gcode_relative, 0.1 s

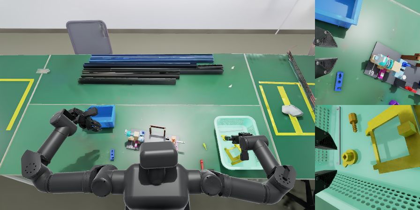R 383 -511 106, 48 7 -88, -12 99 1, 41. L 388 394 231, 9 -41 -91, -97 -26 2, 22. Camera -161 -12 1384, 54 1 -84, 1 -100 -1

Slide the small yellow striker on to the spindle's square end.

T1 G91 G1 X1.0 Y-2.2 Z-7.6 A-0.2 B-0.1 C0.0 S41.9
T2 G91 G1 X0.3 Y0.9 Z0.3 A0.0 B0.0 C0.0 S23.0
